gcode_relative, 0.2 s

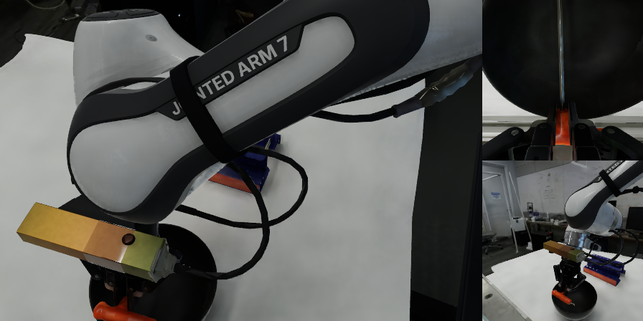R 585 308 88, -6 41 -91, -99 -15 0, 14. Camera 372 440 622, 25 -57 -78, -92 -39 0

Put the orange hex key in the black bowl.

G91 G1 X-0.1 Y0.5 Z-6.2 A0.0 B0.0 C0.0 S0.2
